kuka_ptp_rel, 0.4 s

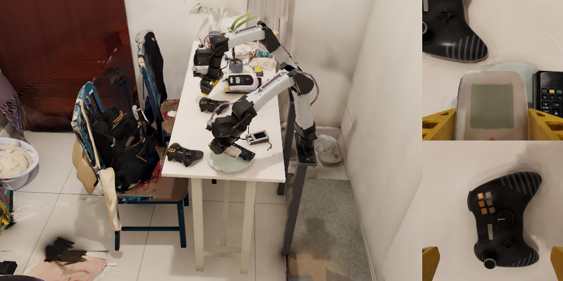R joints 23 129 122 -74 4 41, 443 -51 120, 17 0 -99, -31 -95 -6, 92. L joints 30 105 78 -49 32 57, 378 350 111, 44 -34 -83, -53 -85 7, 53. Camera 316 1607 1203, 6 -76 -65, -100 -7 -1

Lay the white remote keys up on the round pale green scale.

R: PTP_REL {A1 0.06, A2 0.43, A3 0.28, A4 -0.33, A5 -0.03, A6 -0.23}
R: GRIP(92.7)
L: PTP_REL {A1 0.20, A2 2.21, A3 -3.37, A4 5.26, A5 0.14, A6 1.08}
L: GRIP(29.9)
